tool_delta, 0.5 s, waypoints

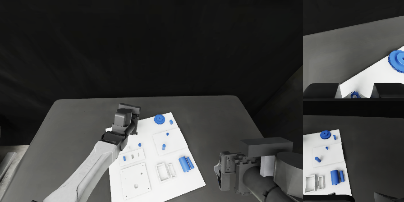R 238 429 83, -4 69 73, 100 -2 7, 74. L -89 608 324, 18 62 77, 97 1 -23, 12. Camera 642, 1 77 63, 100 -1 0

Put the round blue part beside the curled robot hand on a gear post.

R500500500500500500500 L497500502500499500488
